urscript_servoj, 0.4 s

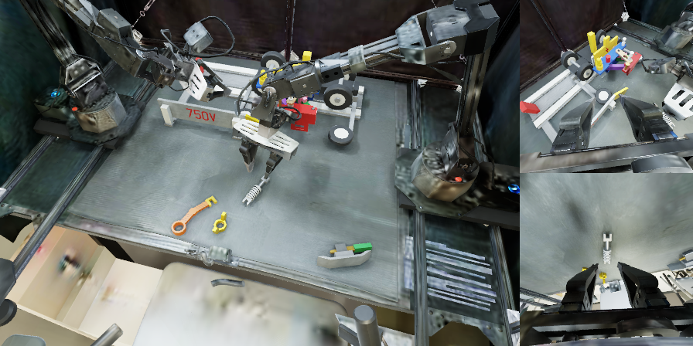R joints 7 18 8 15 58 109, -112 -35 74, -24 6 -97, -32 -95 2, 36. L joints -17 -11 41 68 51 -104, 50 96 181, 58 -59 -57, -71 -71 0, 45. Camera -563 -161 708, 57 15 -81, 25 -97 -1
servoj([0.1212, 0.3057, 0.1413, 0.2665, 1.0184, 1.9075]) # right
rq_move(100) # right
servoj([-0.2929, -0.1908, 0.7193, 1.1857, 0.8960, -1.8159]) # left
rq_move(62) # left

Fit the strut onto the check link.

servoj([0.1226, 0.3377, 0.1636, 0.2818, 0.9590, 1.9161]) # right
rq_move(95) # right
